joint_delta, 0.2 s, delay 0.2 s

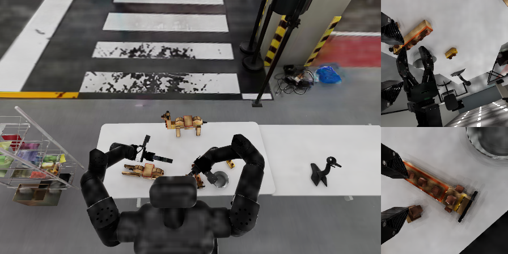R joints -93 -27 137 -95 67 -21 20, 390 -101 78, 16 21 -96, -68 73 5, 46. L joints -75 35 -114 -60 105 27 -57, 428 50 188, -12 -94 -33, -42 -25 87, 58. Camera -94 -38 1429, 53 -4 -85, -4 -100 2

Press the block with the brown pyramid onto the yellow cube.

R491451559433808606374501 L500500500500500500500501
